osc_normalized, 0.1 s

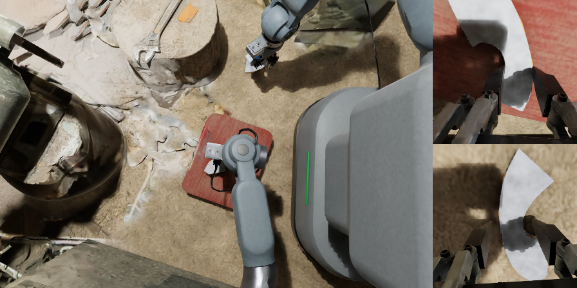R 156 -424 14, -1 0 -100, 60 -80 0, 49. L 251 -55 88, 0 0 -100, -10 -100 0, 30. Camera 301 -15 1058, 2 -9 -100, -100 -5 -1

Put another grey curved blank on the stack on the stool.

[0.001, -0.002, -0.002, 0.000, 0.000, 0.000, 0.86, 0.001, 0.001, 0.004, 0.001, -0.010, 0.002, 0.02]
